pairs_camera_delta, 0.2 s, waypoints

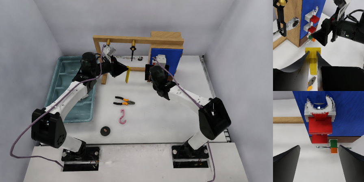R 114 -111 946, 2 -60 80, 100 4 0, 77. L -60 -124 820, 86 -35 37, 50 58 -64, 14. Camera 942, 1 -53 -85

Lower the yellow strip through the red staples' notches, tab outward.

R: grip=+1 | L: position x=+27 y=-17 z=-47 rotation rx=+11.7 ry=+14.2 rz=+6.1 grip=-14
